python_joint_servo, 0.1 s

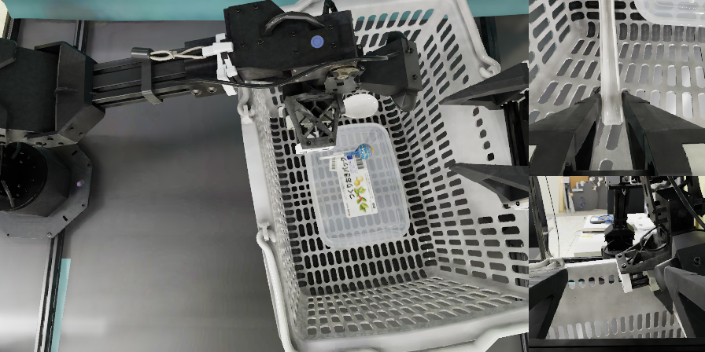R joints 0 -57 67 2 -18 0, 1 -189 329, 1 99 14, 100 0 -2, 66. L joints 6 36 -43 10 105 -1, 88 -19 189, 15 14 -98, -98 -14 -17, 14. Camera -135 1 684, 24 4 -97, 2 -100 -4
right.servo_j([-0.003, -1.003, 1.174, 0.028, -0.307, -0.003])
right.gripper.move(0.066)
left.servo_j([0.099, 0.620, -0.757, 0.167, 1.824, -0.015])
left.gripper.move(0.014)

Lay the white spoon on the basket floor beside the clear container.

left.servo_j([0.137, 0.660, -0.747, 0.196, 1.830, 0.025])
left.gripper.move(0.000)
